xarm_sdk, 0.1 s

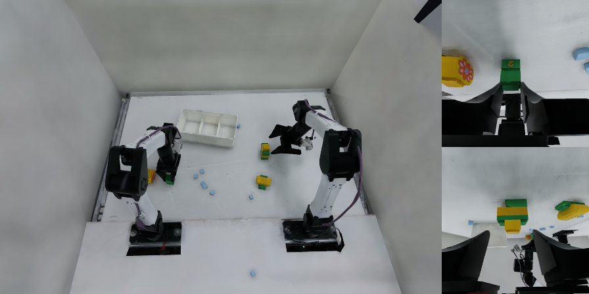R 359 -201 81, 0 36 -93, -100 3 2, 81. L 223 270 45, -14 2 -99, -14 -99 0, 31. Camera -172 40 961, 51 0 -86, -2 -100 -1
right.set_servo_cartesian([359.1, -201.1, 80.9, 179.0, 21.2, -92.3])
right.set_gripper_position(727)
left.set_servo_cartesian([223.4, 269.7, 44.8, -179.8, 8.2, -8.0])
left.set_gripper_position(280)

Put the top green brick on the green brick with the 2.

right.set_servo_cartesian([358.8, -200.9, 81.0, 179.0, 21.2, -92.3])
right.set_gripper_position(732)
left.set_servo_cartesian([223.4, 269.6, 32.4, -179.5, 8.3, -7.7])
left.set_gripper_position(0)
